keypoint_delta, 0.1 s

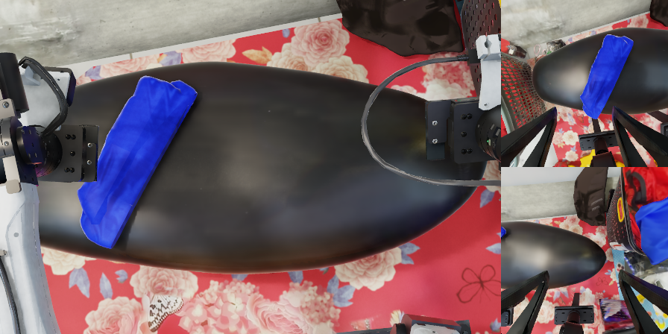R 264 730 258, -3 86 51, 99 -2 10, 98. L -243 795 232, 1 95 30, 100 0 -5, 77. Camera 1237, 0 97 26, 100 0 0

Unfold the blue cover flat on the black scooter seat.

L510525525492508468506503490
